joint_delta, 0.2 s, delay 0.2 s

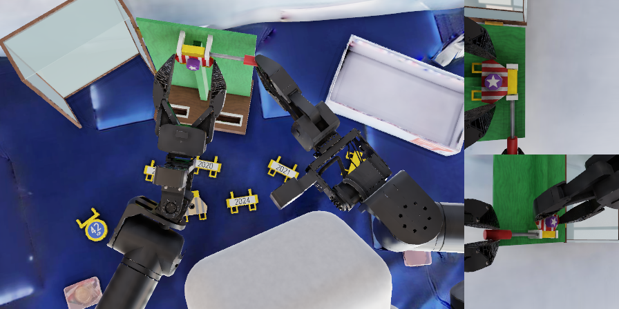R joints -27 -60 75 -140 51 47 -5, 447 -60 321, 87 49 -1, 0 1 100, 15. L joints 6 20 -32 -103 5 -22 19, 482 48 290, 91 -29 30, -30 -95 -1, 66. Camera 151 33 1132, 18 -3 -98, -15 -99 0

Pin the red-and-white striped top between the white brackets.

R496514503506509504511487 L501500500499499501501488
